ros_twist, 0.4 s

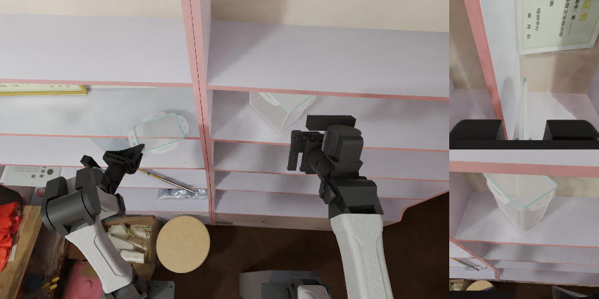R 338 -221 837, 77 2 -64, 3 -100 0, 74. L 438 269 650, 96 -26 -7, 7 -1 100, 10. Camera 52 -3 1465, 43 -1 -90, 2 -100 2

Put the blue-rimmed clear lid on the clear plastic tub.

right_twist: {linear: {x: 0.000, y: 0.000, z: 0.000}, angular: {x: 0.00, y: 0.00, z: 0.00}}
right_gripper: {position: 0.074}
left_twist: {linear: {x: -0.007, y: 0.003, z: 0.001}, angular: {x: 0.01, y: 0.00, z: 0.00}}
left_gripper: {position: 0.000}
